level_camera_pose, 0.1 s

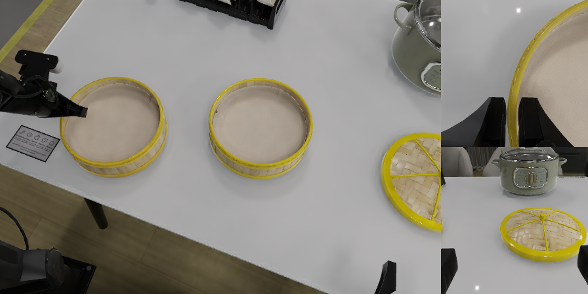R 299 582 67, 30 19 94, 95 1 -30, 90. L -324 671 425, 14 89 44, 96 -1 -28, 9. Camera 737, 0 90 44, 100 0 0
R575645267530519594595501470090 L419668356514589544596499472009

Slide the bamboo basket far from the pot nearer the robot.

L421667355514588544596499472000
